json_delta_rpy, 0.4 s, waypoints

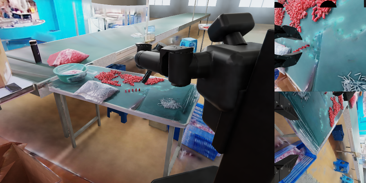R 364 -222 105, 78 15 -61, 18 -98 -1, 108. L 591 201 93, 16 44 -88, -94 34 1, 43. Camera -545 532 635, 85 -21 -47, -23 -97 1

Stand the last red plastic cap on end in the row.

{"left": {"position": {"x": -1.8, "y": -9.0, "z": 14.0}, "rotation": {"roll": -0.1, "pitch": 0.0, "yaw": -0.2}, "grip": 0.42}}
